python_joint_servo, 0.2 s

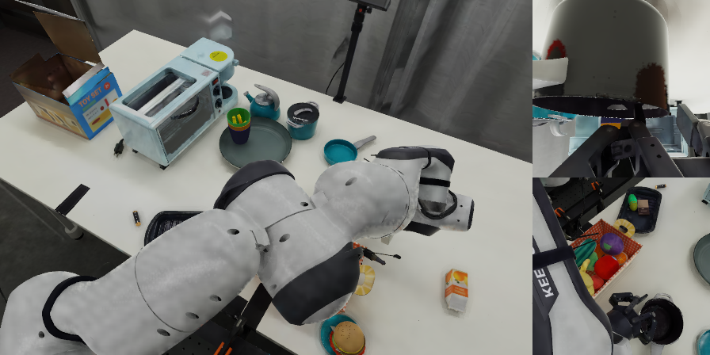R joints -37 60 5 -71 48 95 -136, 633 -178 95, 13 85 -51, -99 15 0, 36. Camera 72 -255 871, 53 28 -80, 47 -89 0
arm.servo_j([-0.646, 1.049, 0.086, -1.246, 0.845, 1.660, -2.380])
arm.gripper.move(0.036)

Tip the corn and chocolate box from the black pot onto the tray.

arm.servo_j([-0.606, 0.761, 0.074, -1.601, 0.871, 1.827, -2.330])
arm.gripper.move(0.035)
